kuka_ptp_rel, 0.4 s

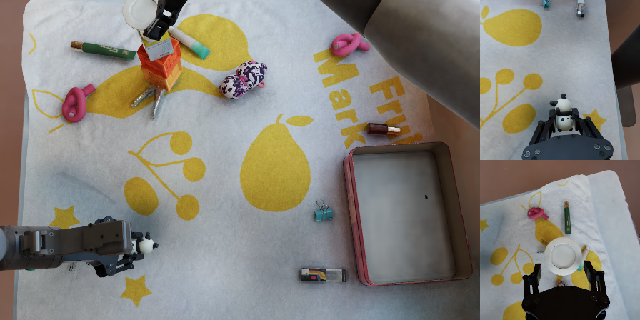R joints 85 6 -90 -52 46 42 49, 539 115 249, 9 52 -85, 98 -17 0, 72. L joints -40 85 90 -122 -30 7 -27, 207 161 81, 6 -64 -76, -99 -10 1, 28. Camera 154 9 846, 25 -3 -97, -1 -100 2

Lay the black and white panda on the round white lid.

R: PTP_REL {A1 0.76, A2 3.14, A3 0.21, A4 -3.48, A5 0.22, A6 0.76, A7 0.34}
R: GRIP(72.4)
L: PTP_REL {A1 -4.21, A2 -0.76, A3 -4.39, A4 1.73, A5 -4.63, A6 3.71, A7 -5.36}
L: GRIP(20.4)
